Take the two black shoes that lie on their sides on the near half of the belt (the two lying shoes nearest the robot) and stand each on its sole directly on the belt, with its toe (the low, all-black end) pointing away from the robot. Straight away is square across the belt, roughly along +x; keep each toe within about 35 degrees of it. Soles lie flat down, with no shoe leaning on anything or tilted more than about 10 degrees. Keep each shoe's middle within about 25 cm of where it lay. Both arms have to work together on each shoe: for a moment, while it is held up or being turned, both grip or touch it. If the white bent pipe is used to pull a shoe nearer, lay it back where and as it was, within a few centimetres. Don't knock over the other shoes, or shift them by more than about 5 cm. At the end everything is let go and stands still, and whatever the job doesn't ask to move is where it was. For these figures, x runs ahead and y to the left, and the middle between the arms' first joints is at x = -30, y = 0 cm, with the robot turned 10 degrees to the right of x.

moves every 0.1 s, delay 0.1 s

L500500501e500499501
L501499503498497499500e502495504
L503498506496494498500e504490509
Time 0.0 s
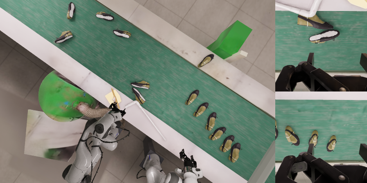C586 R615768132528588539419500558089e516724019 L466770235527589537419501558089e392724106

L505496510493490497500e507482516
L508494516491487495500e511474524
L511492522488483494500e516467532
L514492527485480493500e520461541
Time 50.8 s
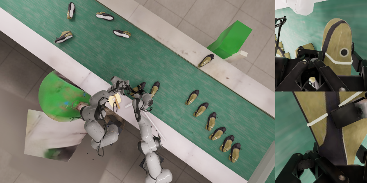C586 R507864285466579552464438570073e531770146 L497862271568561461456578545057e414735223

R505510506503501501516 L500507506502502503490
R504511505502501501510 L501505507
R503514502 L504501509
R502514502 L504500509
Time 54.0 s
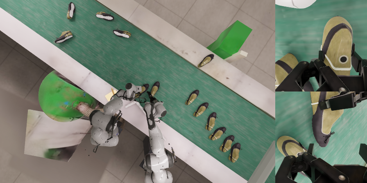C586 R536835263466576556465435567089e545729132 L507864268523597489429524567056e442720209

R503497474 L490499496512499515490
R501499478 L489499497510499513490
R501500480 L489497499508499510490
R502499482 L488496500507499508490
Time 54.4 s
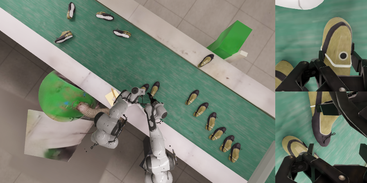C586 R536835261466576555465435568089e546726130 L508865267509600498427508568056e450719205

R502499484 L488495501506499505490
R502500487 L487493502504499503490
R501501491 L487493502503499502490
R501502495 L487492502503500502490
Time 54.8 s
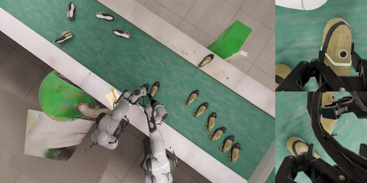C586 R536834257466577554465436568089e546724128 L508866266506600500427505568056e452718203

R501503499 L487492502503500502533
R500502502 L489492501503500501533
R500502503 L494493500502500500533
R500501503 L498496497501500500525
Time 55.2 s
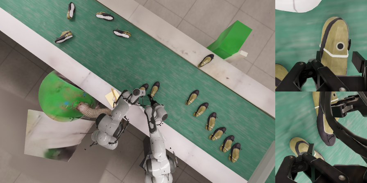C586 R536834256466577554465437569089e546723127 L505864268505600503426502568073e452717202

R500501503 L500500496500500500516
R500501503 L502504496499500500507
R500501503 L502505498
R500501503 L501505501
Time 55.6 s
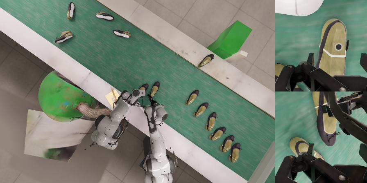C586 R536834256466577554465437569089e546723127 L504863267505600503427501568089e452716200

R500501503 L501504502
R500501503 L502504502
R500501503 L502504502
R500501503 L502504502
R500502503 L502503503
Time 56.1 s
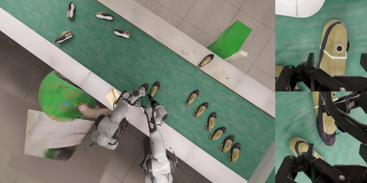C586 R536834256466577554465436569089e546724127 L504864266505600503427502568089e452716201

R500502502 L502490503
L501477503
L499463501
L497454497
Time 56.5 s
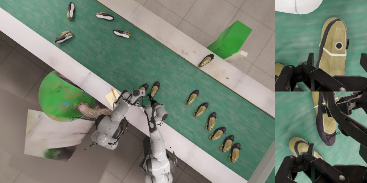C586 R536835257466577554465436569089e546724128 L505862268505600504426501568089e451715199

L496452494
L496462492
L495468490
L494474488
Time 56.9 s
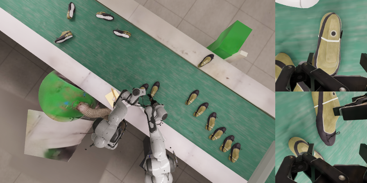C586 R536835257466577554465436569089e546724128 L505851270505600505426501567089e449711195

L494477488498502500500
L494478488498502500500
L493480487498502500500
L493481487498502501500
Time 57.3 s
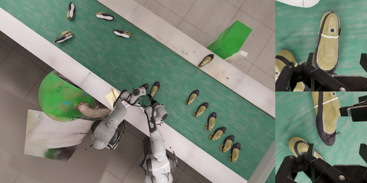C586 R536835257466577554465436569089e546724128 L505846270506600505425501567089e447709192

L493482487497502501500
L493482488497502500500
L494483488498502500500
L494486489498502500500
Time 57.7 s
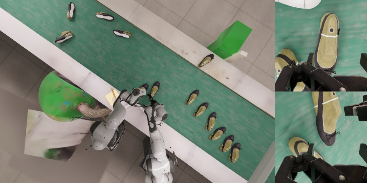C586 R536835257466577554465436569089e546724128 L505843269505600505425501567089e447708190

L494489488498502500500
L494491488498502500500
L494493488497502500500
L495493488497502500500
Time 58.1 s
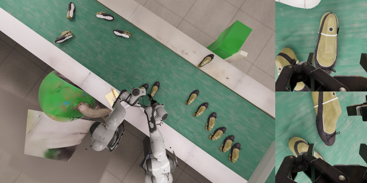C586 R536835257466577554465436569089e546724128 L505842269505600505425501567089e446707189

L495493489498502500500
L495493491
L496494493
L498496496
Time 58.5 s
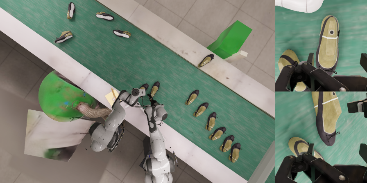C586 R536835257466577554465436569089e546724128 L504841267505600503426502568089e445707188

L499499498
hold
L501502501
L501502502
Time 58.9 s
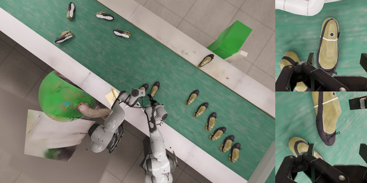C586 R536835257466577554465436569089e546724128 L503840266505600503427502568089e444706187

L502502502
L502502502
L502502502
L502502502
L502502502
L502502502
L502502502
L502501502
L502501503
L502500503
L502500503
L501500502
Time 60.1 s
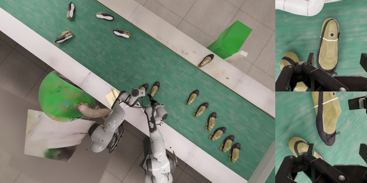C586 R536835257466577554465436569089e546724128 L503840266505600503427502568089e445706187

hold
hold
hold
hold
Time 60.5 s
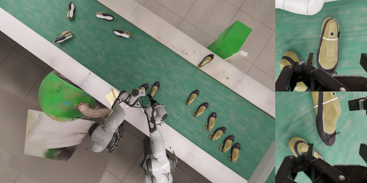C586 R536835257466577554465436569089e546724128 L503840266505600503427502568089e445706187

done
